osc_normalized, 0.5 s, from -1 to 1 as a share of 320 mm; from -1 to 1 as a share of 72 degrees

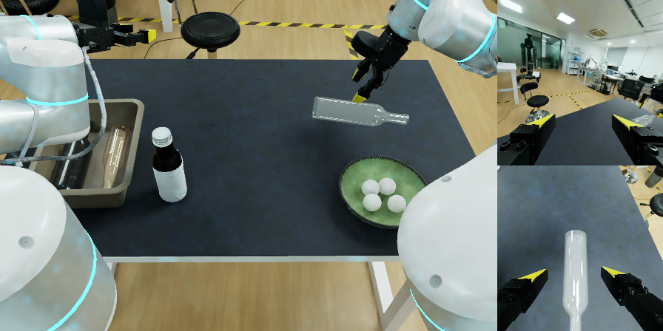R 896 -281 107, 7 38 -92, 98 -17 0, 82. L 925 252 257, 72 -63 -30, -60 -78 18, 82. Camera 44 17 789, 66 -2 -75, -1 -100 1

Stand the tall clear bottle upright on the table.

[0.002, -0.002, -0.036, 0.002, -0.003, -0.008, -1.00, 0.000, 0.000, 0.000, 0.000, 0.000, 0.000, -1.00]
